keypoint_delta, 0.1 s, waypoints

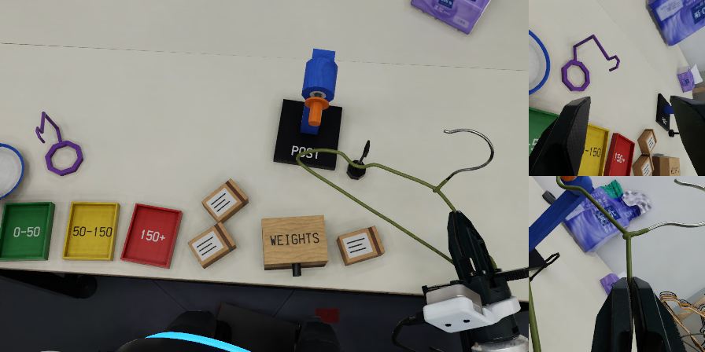R 222 527 143, -23 -14 96, 64 -77 4, 3. L -373 547 208, 42 43 80, 60 -79 12, 59. Camera 712, 0 94 35, 100 0 0

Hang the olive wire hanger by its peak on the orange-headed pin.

R468496546463484484452488484 L497496498500498503493503501
